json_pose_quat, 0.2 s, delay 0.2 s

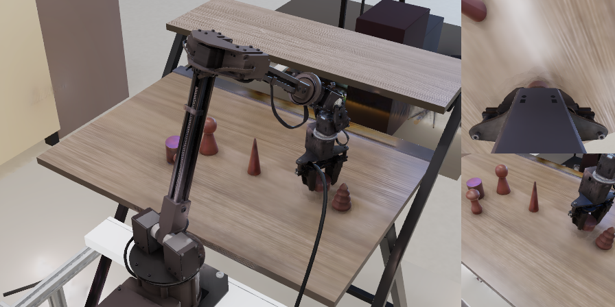R 325 -79 29, 0 1 -100, 86 -51 0, 33. Camera -452 -395 680, 68 44 -59, 54 -84 0
{"arm": {"position": [0.325, -0.079, 0.029], "rotation": [0.003, -0.870, -0.493, -0.002], "gripper": 0.033}}

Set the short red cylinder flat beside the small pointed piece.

{"arm": {"position": [0.316, -0.073, 0.023], "rotation": [-0.002, -0.870, -0.493, -0.002], "gripper": 0.000}}
